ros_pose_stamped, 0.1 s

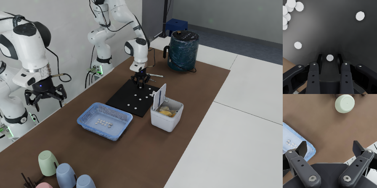R 430 -444 321, 0 0 -100, -66 -75 0, 88. L 452 248 22, 0 1 -100, -72 -69 0, 34. Camera 1109 -836 943, -40 68 -62, 85 52 1
right_pose: {position: {x: 0.4300, y: -0.4441, z: 0.3208}, orientation: {x: 0.936, y: -0.351, z: -0.002, w: 0.002}}
right_gripper: {position: 0.0876}
left_pose: {position: {x: 0.4524, y: 0.2475, z: 0.0219}, orientation: {x: -0.919, y: 0.393, z: 0.003, w: 0.002}}
left_gripper: {position: 0.0335}

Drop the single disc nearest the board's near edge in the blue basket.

right_pose: {position: {x: 0.4299, y: -0.4440, z: 0.3208}, orientation: {x: 0.936, y: -0.351, z: -0.002, w: 0.002}}
left_pose: {position: {x: 0.4525, y: 0.2475, z: 0.0219}, orientation: {x: -0.919, y: 0.393, z: 0.003, w: 0.002}}
left_gripper: {position: 0.0338}
